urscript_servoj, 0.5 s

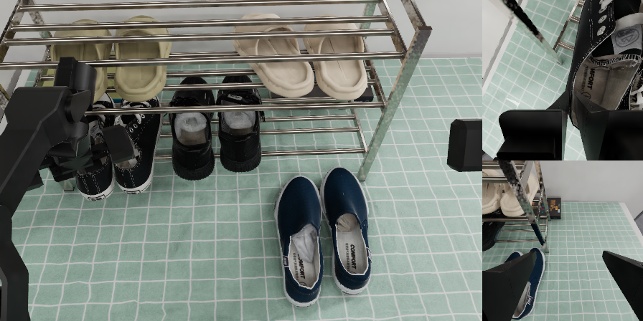R joints 0 72 84 -52 1 0, 349 -301 317, 75 -2 -66, -1 -100 1, 86. L joints -1 110 97 -62 -18 -25, 425 342 148, 26 29 -92, 45 -88 -15, 4. Camera 8 58 746, 58 -2 -81, -3 -100 0
servoj([-0.0009, 1.2604, 1.4574, -0.9143, 0.0119, 0.0006]) # right
rq_move(0) # right
servoj([-0.0216, 1.9239, 1.6985, -1.0817, -0.3061, -0.4285]) # left
rq_move(243) # left

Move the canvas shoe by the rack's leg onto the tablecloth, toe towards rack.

servoj([-0.0131, 1.5669, 1.2727, -1.0047, -0.2841, -0.4251]) # left
rq_move(255) # left
